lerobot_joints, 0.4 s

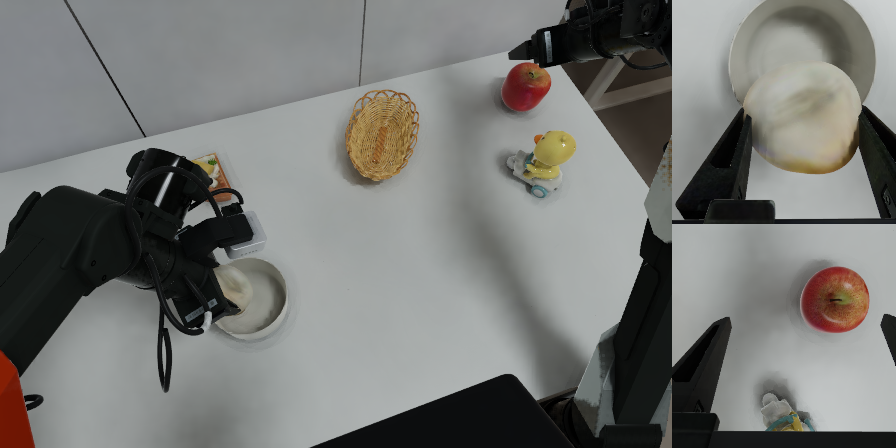R joints -18 121 -118 45 11 -12, 489 -460 167, 65 -3 -76, -3 -100 2, 91. L joints -37 119 -111 67 -10 43, 294 76 104, 4 -30 -95, -99 -16 0, 55. Camera 67 3 663, 43 -14 -89, -31 -95 0
{"right_j1.pos": -18.0, "right_j2.pos": 121.4, "right_j3.pos": -118.4, "right_j4.pos": 45.2, "right_j5.pos": 10.8, "right_j6.pos": -12.0, "right_grip.pos": 99, "left_j1.pos": -37.0, "left_j2.pos": 118.8, "left_j3.pos": -110.5, "left_j4.pos": 67.5, "left_j5.pos": -10.4, "left_j6.pos": 42.6, "left_grip.pos": 61}

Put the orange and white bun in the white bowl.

{"right_j1.pos": -20.9, "right_j2.pos": 128.4, "right_j3.pos": -116.6, "right_j4.pos": 38.8, "right_j5.pos": 10.9, "right_j6.pos": -11.7, "right_grip.pos": 100, "left_j1.pos": -37.0, "left_j2.pos": 118.8, "left_j3.pos": -110.8, "left_j4.pos": 67.6, "left_j5.pos": -10.4, "left_j6.pos": 42.6, "left_grip.pos": 17}
